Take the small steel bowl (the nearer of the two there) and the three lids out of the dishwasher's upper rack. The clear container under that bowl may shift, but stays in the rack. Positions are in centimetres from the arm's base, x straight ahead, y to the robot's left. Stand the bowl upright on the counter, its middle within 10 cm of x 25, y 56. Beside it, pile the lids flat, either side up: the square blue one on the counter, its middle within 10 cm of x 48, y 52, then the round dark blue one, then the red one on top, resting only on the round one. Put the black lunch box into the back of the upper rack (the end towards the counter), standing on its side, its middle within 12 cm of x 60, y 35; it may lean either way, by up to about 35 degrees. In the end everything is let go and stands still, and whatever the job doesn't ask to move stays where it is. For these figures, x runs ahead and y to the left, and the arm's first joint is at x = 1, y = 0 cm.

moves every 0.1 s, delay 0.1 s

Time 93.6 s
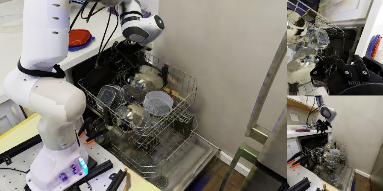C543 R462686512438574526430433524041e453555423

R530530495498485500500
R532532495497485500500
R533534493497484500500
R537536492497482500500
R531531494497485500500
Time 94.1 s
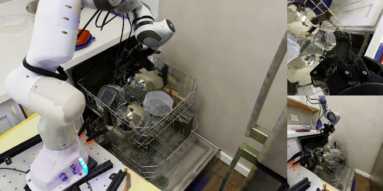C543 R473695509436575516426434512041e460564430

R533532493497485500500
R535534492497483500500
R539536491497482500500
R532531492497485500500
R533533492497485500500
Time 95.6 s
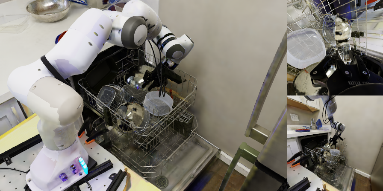C543 R501726502439578486425437478041e477602441

R499524490497494499500
R499521491497494499500
R500519492497495498500
R501519494497495498500
R501519494497495498500
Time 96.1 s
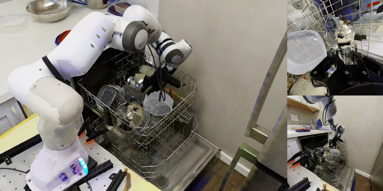C543 R499732500438577483427436476041e477606442

R502519494497495498500
R502519494498495497500
R503517494498496497500
R503514495498496497500
R503511495497496498500
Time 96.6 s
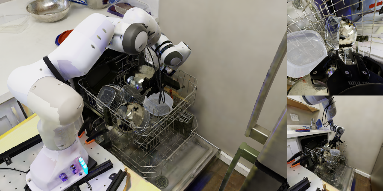C543 R499735500439577482427436474041e477608442

R503509495497497498500
R503509495497497498500
R503509495497497498500
R502508496497497498500
R502506497498498499500
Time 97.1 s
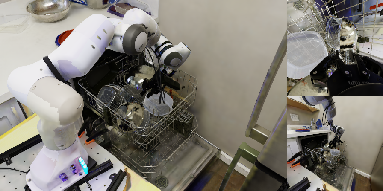C543 R499736499440578481427437473041e477609442

R501503498
R502500498
R501498498
R500497499
R499497499
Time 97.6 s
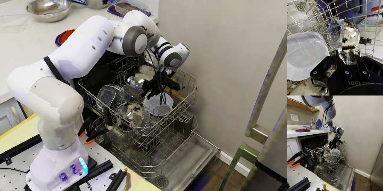C543 R500738499441578479427438473041e477611443

R499498499
R499498499
R499499500
hold
hold
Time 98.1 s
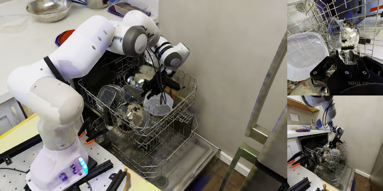C543 R500738498441578478427437473041e477611443

R494506498500501500484
R489512496500501500484
R486517495500501500488
R485519495
R487518497
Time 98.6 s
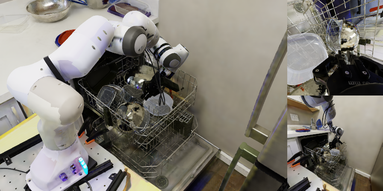C543 R498740497440577477427436474024e476612443

R489515498502502499500
R490513499503502499500
R491511500503503499500
R491510500503503499500
R490509500503502500500
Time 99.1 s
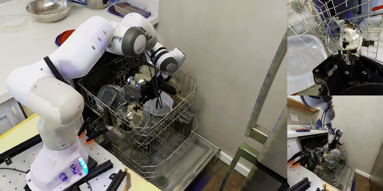C543 R495744495441577477427437475025e475613444

R491507501503502500500
R493505502503502500500
R495504503503502500500
R495503503503502500500
R495503503503502500500
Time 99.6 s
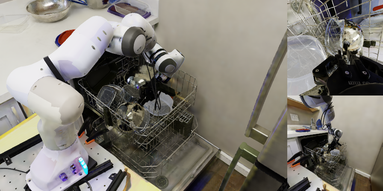C543 R494746495441578476427437475025e475613444

R496503503503502500500
R496501502503502500500
R497499501
R498497500
R499495500
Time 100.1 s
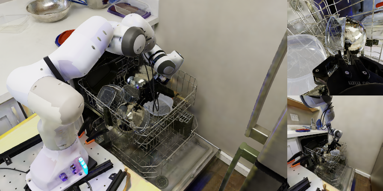C543 R493748496441578479426438476025e475612444

R500496500
R500497500
hold
hold
hold
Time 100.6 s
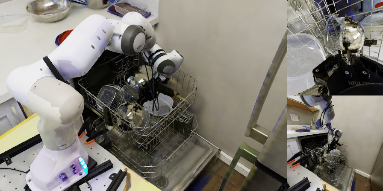C543 R492746496441578480426438475025e475610444

hold
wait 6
R501501500499500500476
R501501500499500500476
R501501500499500500479
R501501500499500500489
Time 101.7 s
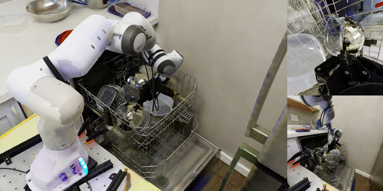C543 R492746496441578480426438474007e475610444

hold
hold
hold
hold
hold
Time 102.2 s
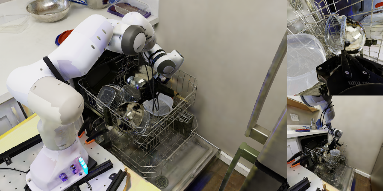C543 R492746496441578480426438474003e475610444

hold
hold
R501477500
R501452499
R501429499
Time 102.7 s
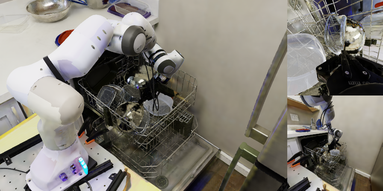C543 R492745496440578480426437475003e475610444

R501411497
R499426493
R497425489
R499425488
R499443488
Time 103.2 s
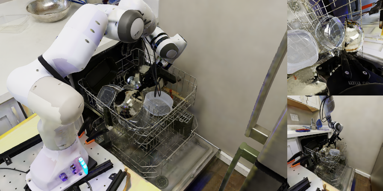C543 R493722499440577480427437475002e473595441

R496460487
R493478486
R492491486
R493495487
R495494489
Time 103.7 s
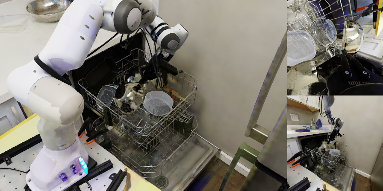C543 R494712498440578480426437475002e472586439

R496493492
R497493494
R498496497
hold
R499503500
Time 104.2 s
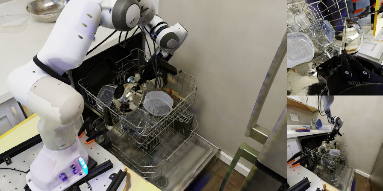C543 R493709496441578479426437475002e471584438

R499504501
R500504502
R500502502
R501502502
R501502502
